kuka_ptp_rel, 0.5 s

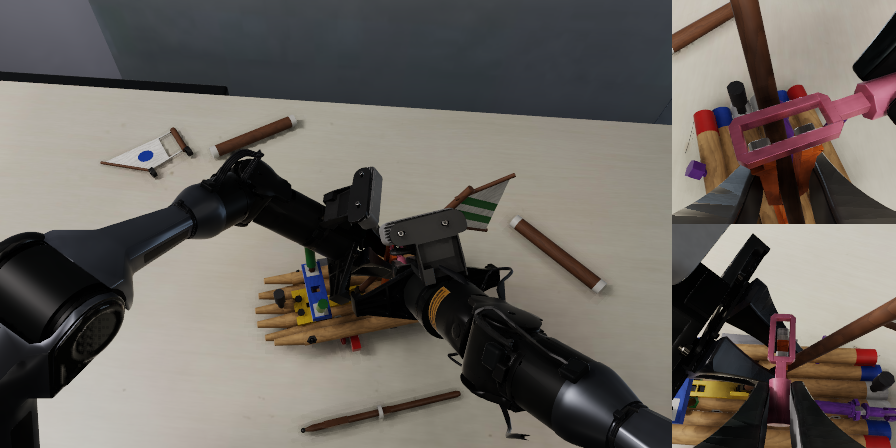R joints 49 82 -42 -54 16 71, 303 -82 177, 70 28 -65, 33 -94 -4, 11. L joints -32 116 -82 -70 55 105, 344 -64 120, -3 -81 -59, -100 2 2, 24. Camera -8 -31 734, 55 6 -83, 10 -99 0

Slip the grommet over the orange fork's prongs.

R: PTP_REL {A1 0.18, A2 0.85, A3 0.70, A4 -3.33, A5 -0.72, A6 3.63}
R: GRIP(0.0)
L: GRIP(0.0)
